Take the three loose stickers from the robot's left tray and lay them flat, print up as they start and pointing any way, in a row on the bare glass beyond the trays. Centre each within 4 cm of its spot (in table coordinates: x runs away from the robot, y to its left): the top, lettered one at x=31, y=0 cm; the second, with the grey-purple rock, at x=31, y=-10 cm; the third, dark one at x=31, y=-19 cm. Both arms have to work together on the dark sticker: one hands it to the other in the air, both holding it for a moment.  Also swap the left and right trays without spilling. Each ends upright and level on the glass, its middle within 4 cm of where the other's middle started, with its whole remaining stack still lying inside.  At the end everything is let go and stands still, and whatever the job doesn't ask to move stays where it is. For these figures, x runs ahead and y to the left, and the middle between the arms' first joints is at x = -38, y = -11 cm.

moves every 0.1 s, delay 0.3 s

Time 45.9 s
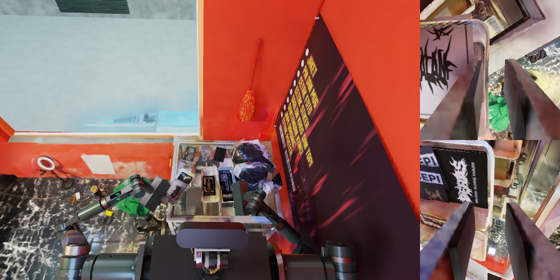C556 R530803365469592525508529405022e605785299 L449811365535594501449519416015e355763319

L502505504502500499494e504507493
L504501506504500497494
L503501506505500497500
L502501507505500498500
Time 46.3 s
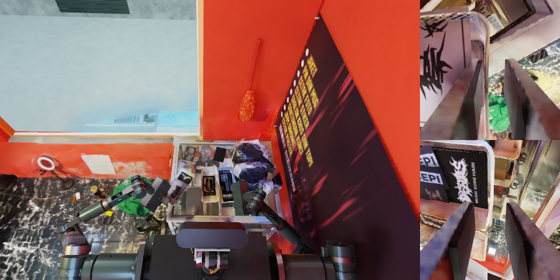C556 R530803365469592525508529405022e605785299 L449814366535594501449520416012e356765318

L501501503502500499492
L500500500500500499492
hold
hold
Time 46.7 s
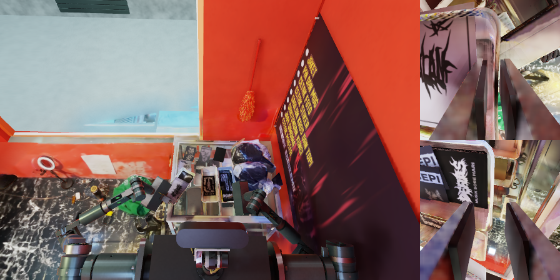C556 R530803365469592525508529405022e605785299 L451815368538592507450527418005e355766315

hold
L500495504
L500489507
L498482518500494500499
L496479528500489500499
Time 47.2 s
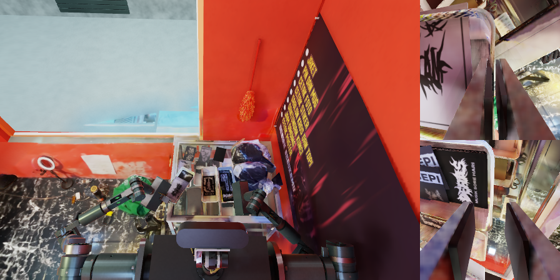C556 R530803365469592525508529405022e605785299 L450815368539592507450527417002e355766315

L494475533501487500499
L492472533501486500499
L489469532501486500499
L487467530501486500499
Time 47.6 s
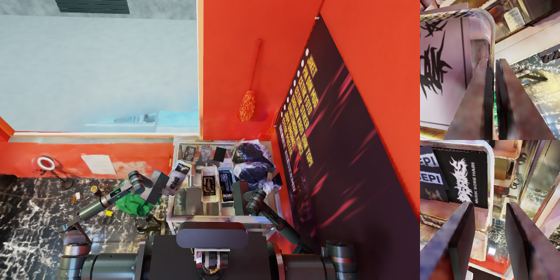C556 R530803365469592525508529405022e605785299 L449808377537592511460526412002e357764320

L485466528500486500499
L484466526500486499499
L484466526501486499499e498483515
L484467526501486500499e498481517
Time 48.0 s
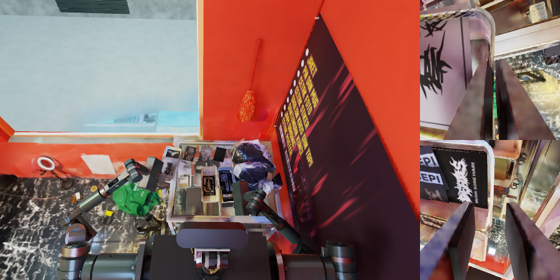C556 R530803365469592525508529405022e605785299 L443795390533593518480526406002e359760327

L486472522501489500499
L489476518501491500499
L494487510500495500499
L499496503
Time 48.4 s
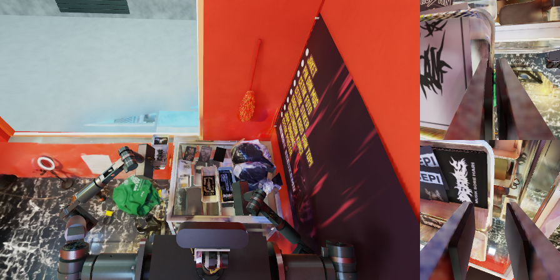C556 R530803365469592525508529405022e605785299 L437781400529592525500526404002e359754333

hold
hold
hold
R498506501
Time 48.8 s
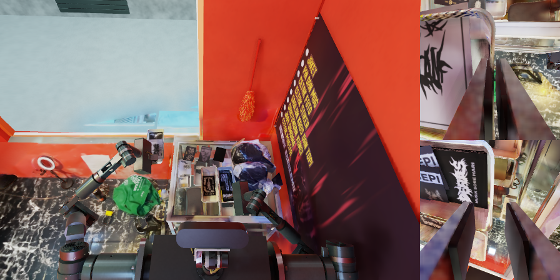C556 R530803365469592525508529405022e605785299 L435776404527592527506526404002e359751336

R496511501
R497513501
R497510501
R499510502
R500512503
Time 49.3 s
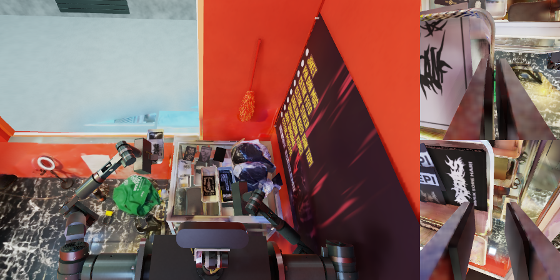C556 R529806365468592525508529404022e605785298 L434776404527592527506526404002e359751336

R500509502e497502494
R500509502e496502494
R499511503
R500508502
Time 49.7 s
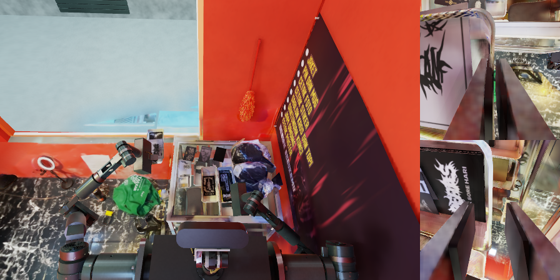C556 R528811366469592525508529404022e606785297 L434776404527592527506526404002e359751336

R500503500500500500479
R500500500500500500479
hold
hold
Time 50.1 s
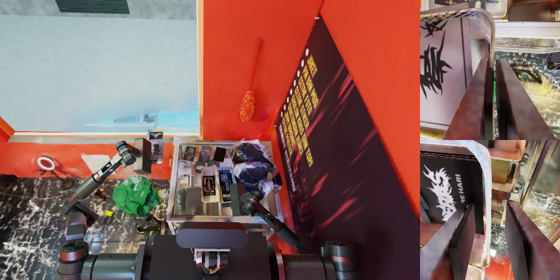C556 R528814367468592525508528404012e605786295 L434776404527592527506526404002e359751336

hold
R500495499
R500490498
R500481496
R500474494
R494470494
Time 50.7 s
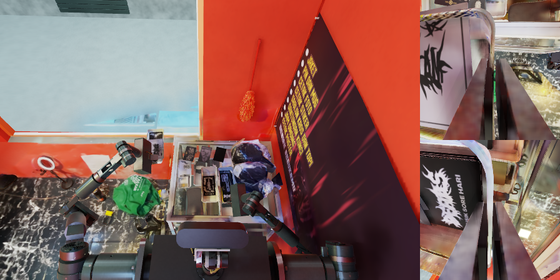C556 R528814366469592524508528404002e605786295 L434776404527592527506526404002e359751336

R488468495
R478472496
R470476496
R473481496
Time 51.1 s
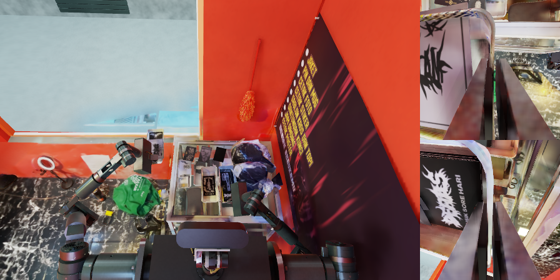C556 R528803364470592524507527404003e601785299 L434776404527592527506526404002e359751336

R479485497
R488491499
R497497500e502497506
Re504498505
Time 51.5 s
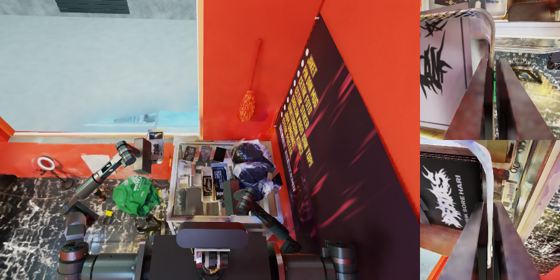C556 R517794362469592524507527404003e592783305 L434776404527592527506526404002e359751336

hold
hold
hold
hold
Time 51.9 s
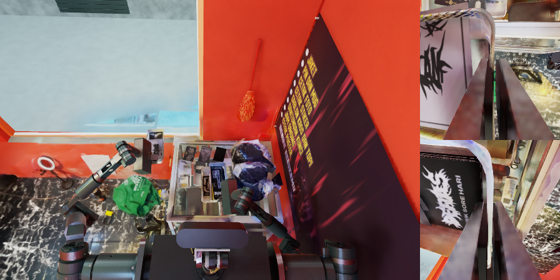C556 R515792362469592524507527404003e590781307 L434776404527592527506526404002e359751336

hold
R489499501e497497506
R461498500500498502498e489489520
R432499497500496503498e480478534
R418504494500497501498e472468544
R418509494e468458547
R430514498500501498498e468454543
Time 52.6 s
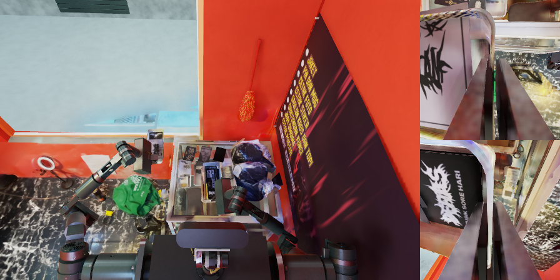C556 R503792362466591523508527404003e587778313 L434776404527592527506526404002e359751336

R449517505501505497498e470455535
R467516511503506497498e477462525
R483509510502504497498e485476514
R496503505e494491505
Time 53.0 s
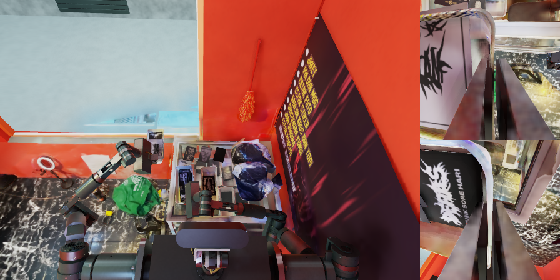C556 R470798360467592522508526404003e575762331 L434776404527592527506526404002e359751336

hold
hold
hold
hold
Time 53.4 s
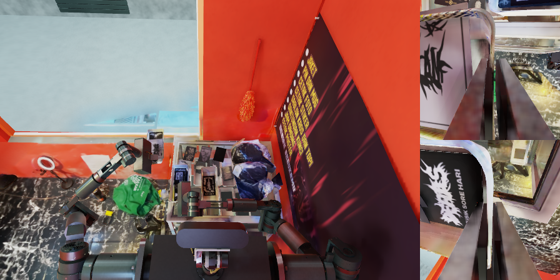C556 R464801363471592525503528404003e569752337 L434776404527592527506526404002e359751336

R498514500e504498503
R498540500e508492509
R503546501e509491510
R506523503e506496505
R502505501
hold
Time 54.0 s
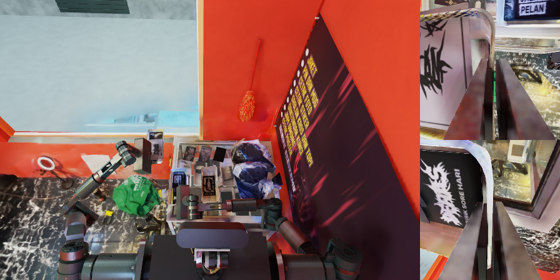C556 R462808362469592525504527404003e570751338 L434776404527592527506526404002e359751336

hold
hold
R500500500500500500514
R500500500500500500508
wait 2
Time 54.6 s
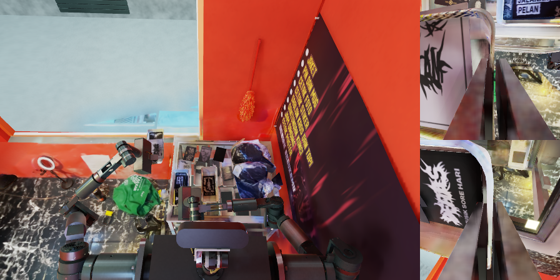C556 R464815363470592525503528404007e571750340 L434776404527592527506526404002e359751336

hold
hold
hold
R500492498
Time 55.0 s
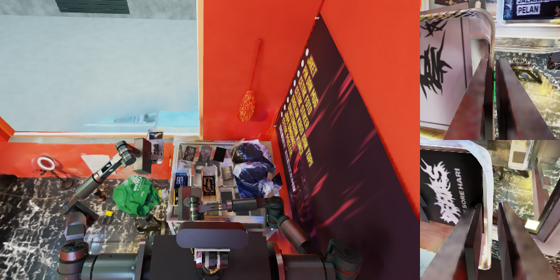C556 R464815363470592526503528404011e571749340 L434776404527592527506526404002e359751336

R500484495
R512476499500500501540
R523470502500499501540e522503506
R532470507501500500540e527505505
R536470509500501500529
R538471510500500500513
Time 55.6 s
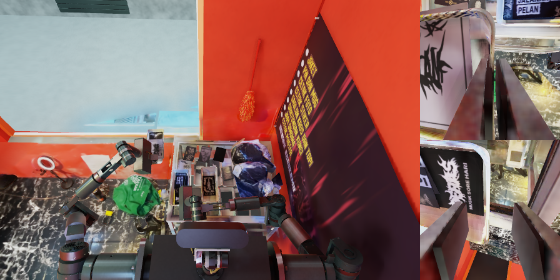C556 R467806362470592526504528404042e574748342 L434776404527592527506526404002e359751336

R538471511
R531476509e523507499
R525480507e516511495
R513490502
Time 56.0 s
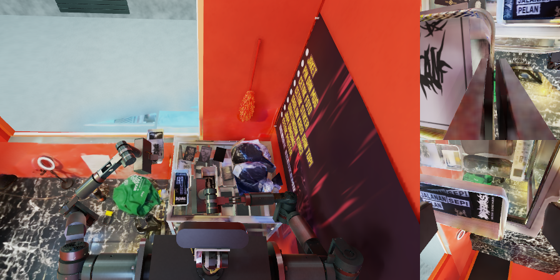C556 R483794365470592526504528404079e586749344 L434776404527592527506526404002e359751336

R503497501
hold
hold
R503498502e502502499
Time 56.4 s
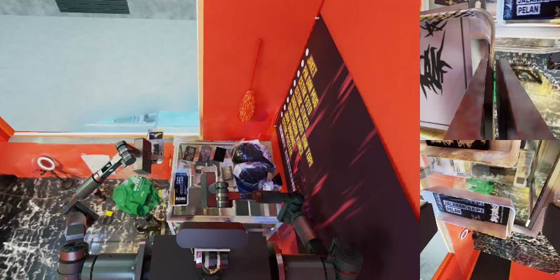C556 R491786368470592527504529404079e593750344 L434776404527592527506526404002e359751336

R514490508e505506497
R528482515501501498500e508511493
R542477521501501497500e510514490
R555474523500502497500e514518487
R569477521499503496500e515520484
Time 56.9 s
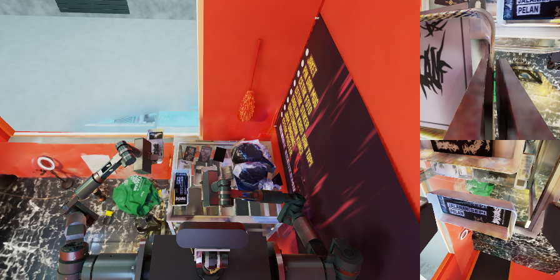C556 R496783370471592527504529404079e595752343 L434776404527592527506526404002e359751336

R580482517497503495500e516521482
R586488510495504495500e515521481
R586494502494505495500e514520480
R581500494493504495500e513518481
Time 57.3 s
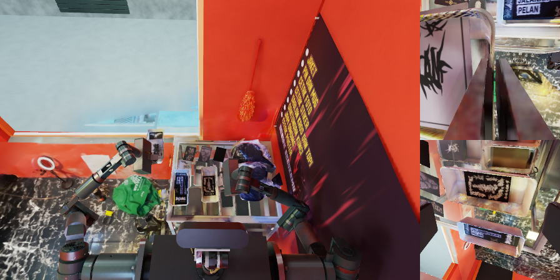C556 R523773379479594527504529404079e600760337 L434776404527592527506526404002e359751336

R569502490493503497500e511515483
R551503488494503498500e508511487
R529502492496502499500e504506493
R510501497e501502497
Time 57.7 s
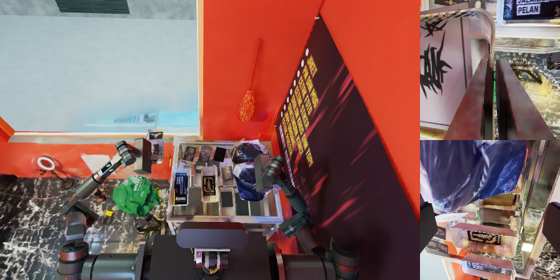C556 R559771378488597519501519402079e606767329 L434776404527592527506526404002e359751336

hold
hold
hold
hold
